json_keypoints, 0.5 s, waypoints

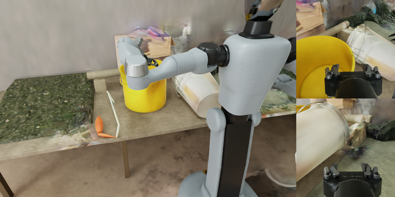R 369 -274 116, 75 49 -44, 53 -85 -6, 69. L 400 370 332, 48 -63 -61, -76 -64 6, 69. Camera -786 654 809, 84 -17 -51, -21 -98 -1
{"right": {"points": [279.6, -333.2, 168.8, 346.0, -236.1, 118.5, 392.9, -311.5, 113.4]}, "left": {"points": [342.5, 445.5, 405.4, 366.4, 341.6, 334.7, 433.9, 398.5, 329.2]}}

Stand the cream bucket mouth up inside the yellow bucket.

{"right": {"points": [296.9, -325.4, 153.5, 358.9, -225.1, 106.0, 408.1, -293.3, 101.0]}, "left": {"points": [372.6, 427.8, 414.1, 386.6, 324.4, 341.6, 455.6, 371.5, 336.1]}}
